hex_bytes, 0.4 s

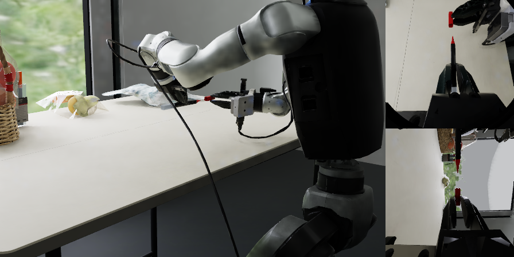R 57 219 1330, -95 -4 30, 3 -100 -3, 10. L -25 207 1237, 40 73 56, 79 4 -61, 9. Camera 310, 0 22 98, 100 0 0

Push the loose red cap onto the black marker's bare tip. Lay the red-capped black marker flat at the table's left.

87B8048127E182383EFFF800800800800800800FFF
